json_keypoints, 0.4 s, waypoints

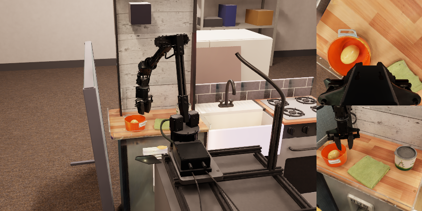R 270 103 69, -6 5 -100, 64 -76 -7, 23. Camera -921 231 561, 92 -14 -37, -16 -99 -1
{"arm": {"points": [276.6, 97.2, 188.7, 256.1, 119.2, 70.6, 283.7, 86.6, 67.5]}}

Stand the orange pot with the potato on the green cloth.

{"arm": {"points": [278.0, 104.3, 163.6, 259.6, 127.6, 45.4, 287.0, 95.3, 42.4]}}
